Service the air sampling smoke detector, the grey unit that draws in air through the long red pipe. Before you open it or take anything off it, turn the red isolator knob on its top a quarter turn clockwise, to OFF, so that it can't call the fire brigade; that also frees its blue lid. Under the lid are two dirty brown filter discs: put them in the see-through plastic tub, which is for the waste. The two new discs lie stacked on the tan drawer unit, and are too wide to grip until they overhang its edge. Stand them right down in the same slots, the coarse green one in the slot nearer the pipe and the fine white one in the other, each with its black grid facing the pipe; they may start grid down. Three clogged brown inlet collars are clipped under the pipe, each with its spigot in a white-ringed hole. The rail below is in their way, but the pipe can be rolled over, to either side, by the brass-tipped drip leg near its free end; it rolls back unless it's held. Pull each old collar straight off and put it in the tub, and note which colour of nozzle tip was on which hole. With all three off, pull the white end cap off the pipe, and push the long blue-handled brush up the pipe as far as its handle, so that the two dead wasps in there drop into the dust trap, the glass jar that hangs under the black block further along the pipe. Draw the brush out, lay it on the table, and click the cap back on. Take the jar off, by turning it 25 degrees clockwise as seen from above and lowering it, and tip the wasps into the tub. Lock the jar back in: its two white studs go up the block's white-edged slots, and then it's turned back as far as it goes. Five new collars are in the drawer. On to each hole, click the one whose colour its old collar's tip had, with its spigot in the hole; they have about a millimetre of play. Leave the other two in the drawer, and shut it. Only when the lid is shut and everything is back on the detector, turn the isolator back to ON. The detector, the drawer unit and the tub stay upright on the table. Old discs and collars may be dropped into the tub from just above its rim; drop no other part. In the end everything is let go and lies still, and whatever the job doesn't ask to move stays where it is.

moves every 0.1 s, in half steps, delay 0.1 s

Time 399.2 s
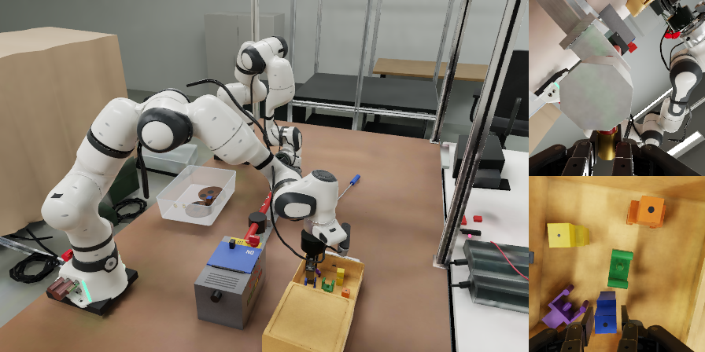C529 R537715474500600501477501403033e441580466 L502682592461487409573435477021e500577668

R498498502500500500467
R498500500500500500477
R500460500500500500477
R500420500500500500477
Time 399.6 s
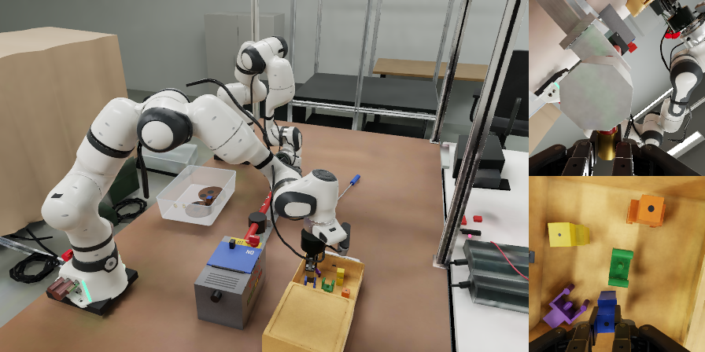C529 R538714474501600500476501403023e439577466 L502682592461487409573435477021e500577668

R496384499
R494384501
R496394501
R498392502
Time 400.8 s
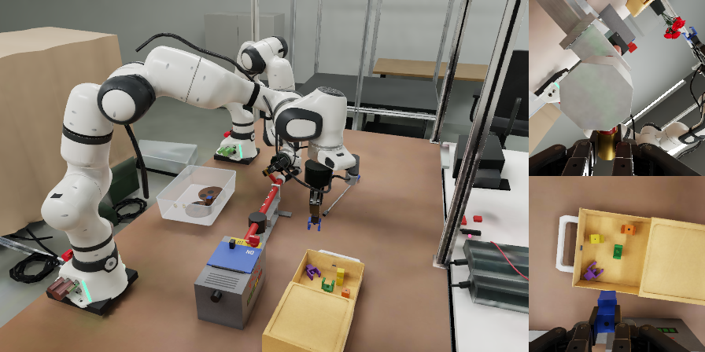C529 R537659474500600500476500403023e422563466 L502682592461487409573435477021e500577668

hold
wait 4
R500502502e500500502
R496504510496502499490e497498506
R491510519490504498490e494496511
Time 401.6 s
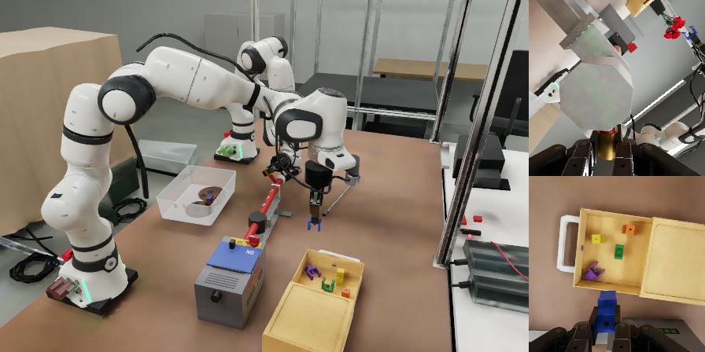C529 R537659474500600500476500403023e422563466 L502682592461487409573435477021e500577668

R487512530484506498490e489494519
R482516540483506495490e484492522
R481516544479506493490e482490526
R477518547477508488490e478488527
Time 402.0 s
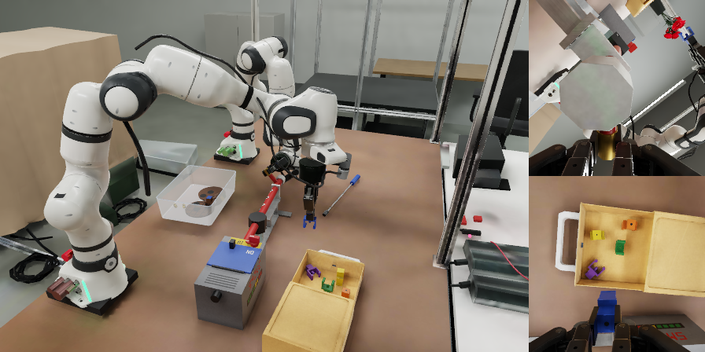C529 R534662482502599490473491404023e420562470 L502682592461487409573435477021e500577668

R473518557476508486490e473488528
R470518562478506483490e471488528
R469518568479506479490e470488526
R466516574482504475490e466486525
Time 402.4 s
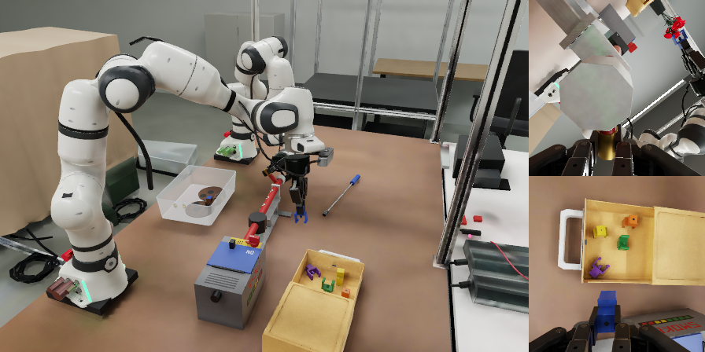C529 R527666497513595472465478409023e414559476 L502682592461487409573435477021e500577668

R462514579484500473490e464488523
R457514584488498472490e462488521
R453514582490498470490e463488517
R449516583495496469490e464488513
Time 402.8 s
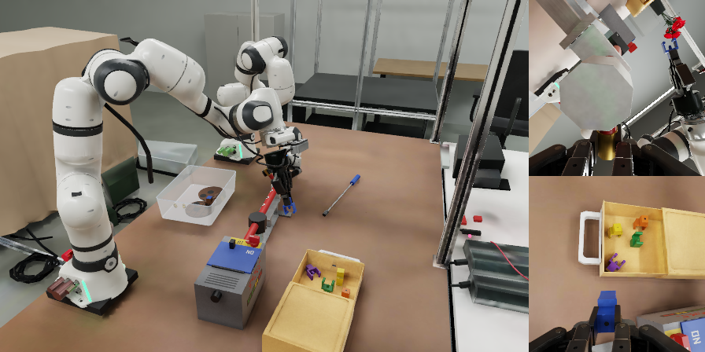C529 R518669516531588464462477411023e407557480 L502682592461487409573435477021e500577668

R444514585500494472490e464490509
R441514582504492474490e465490505
R439514578506490475490e467490503
R438516571508490477490e469492501
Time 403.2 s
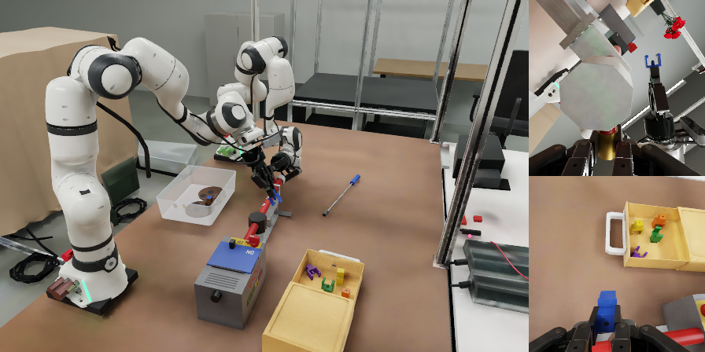C529 R506672532547582467463484408023e401555482 L502682592461487409573435477021e500577668

R440516562511490481490e472492498
R445512554510490485490e476494496
R448512547510492487490e480494497
R456510536507494491490e484496498
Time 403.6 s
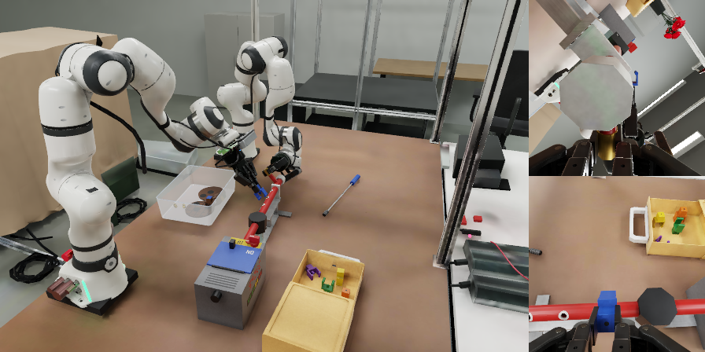C529 R493676546559577476469495405023e395553483 L502682592461487409573435477021e500577668

R470506524507494493490e488496496
R486502512505496497490e493498495
R495500503e496498497
hold
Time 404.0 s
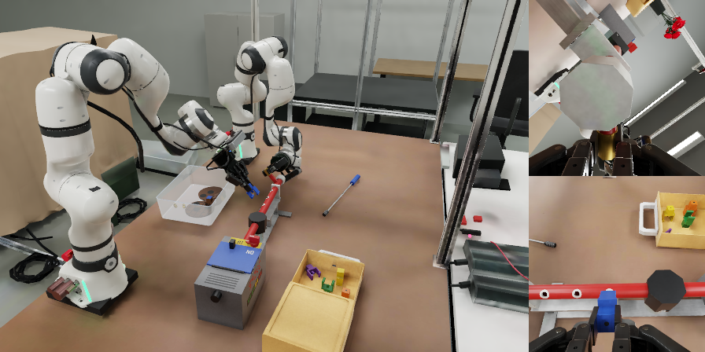C529 R487677550563576481472500404023e393553482 L502682592461487409573435477021e500577668

hold
hold
hold
hold
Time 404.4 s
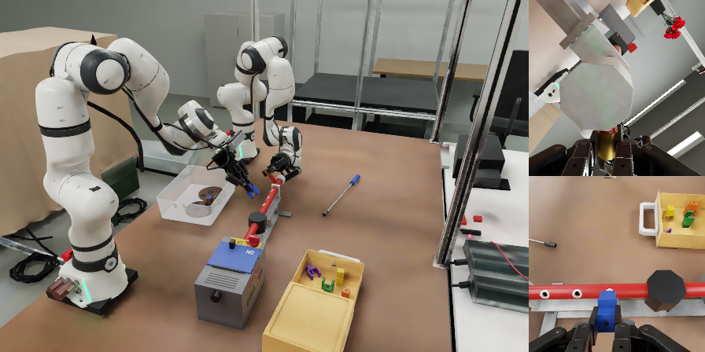C529 R487677550563576481472500404023e393553482 L502682592461487409573435477021e500577668

hold
hold
R509512497
R517524495502500502490
R523534493501502504490
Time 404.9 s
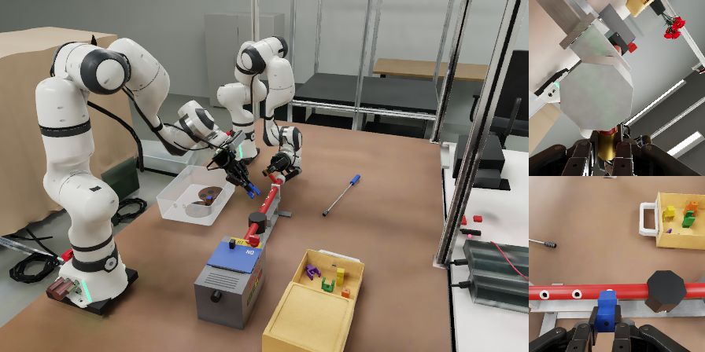C529 R489679549562576482472500404023e394553483 L502682592461487409573435477021e500577668

R525532496
R523528497500500502490
R519528497501500504490
R515518496
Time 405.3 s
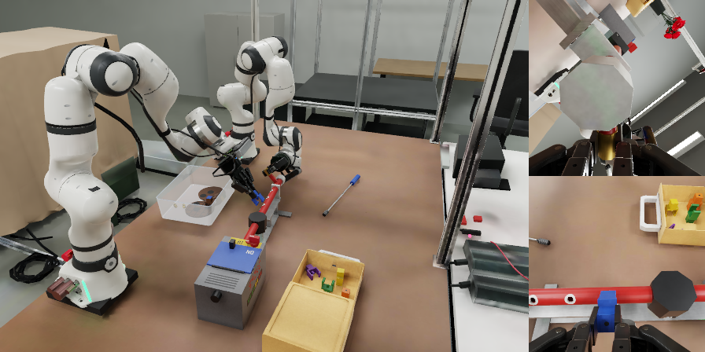C529 R493685548560578481471500404023e398555486 L502682592461487409573435477021e500577668

R510512500
R508510501
R510514500
R510514500
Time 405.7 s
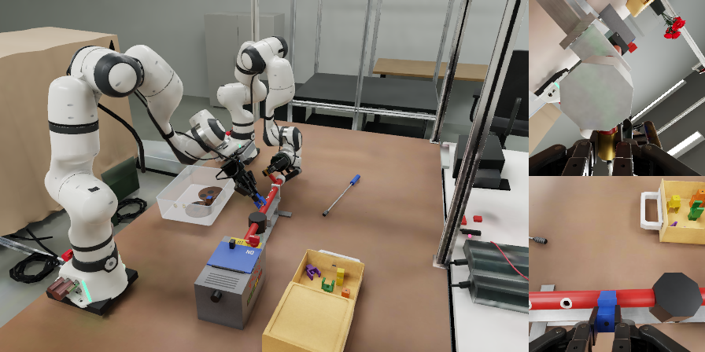C529 R495687548559578481471499404023e400556488 L502682592461487409573435477021e500577668

R508510499
R506512499
R509514497
R511516496
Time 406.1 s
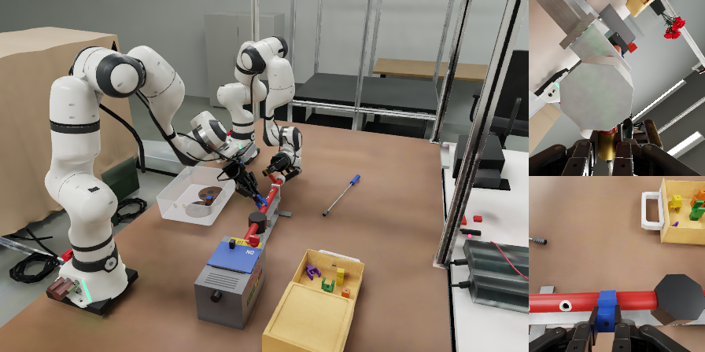C529 R496688548560578482471500404023e401557488 L502682592461487409573435477021e500577668

R513518496
R511518494
R509512495
R505508497
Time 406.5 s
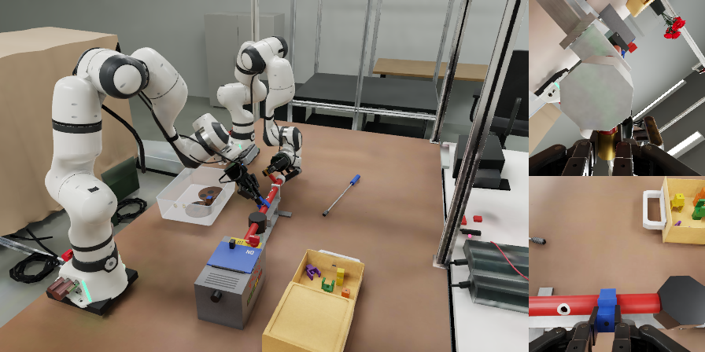C529 R497690547560578482471500404023e403557489 L502682592461487409573435477021e500577668

R501504496
R501504496
R501504496
R501504496
R501504496
R501504496
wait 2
